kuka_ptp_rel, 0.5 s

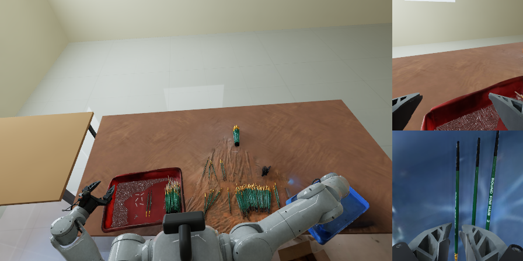R joints -141 25 64 -57 91 22 39, 207 -728 24, -6 -18 -98, 10 -98 18, 15. L joints 106 -70 -148 -118 -11 38 -73, 357 409 217, 89 -35 -28, -37 -93 -1, 79. Camera -120 -42 1152, 65 -3 -76, -8 -100 -3

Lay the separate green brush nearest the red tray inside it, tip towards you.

R: PTP_REL {A1 10.70, A2 4.71, A3 -9.85, A4 -4.65, A5 0.54, A6 0.50, A7 2.09}
R: GRIP(15.9)
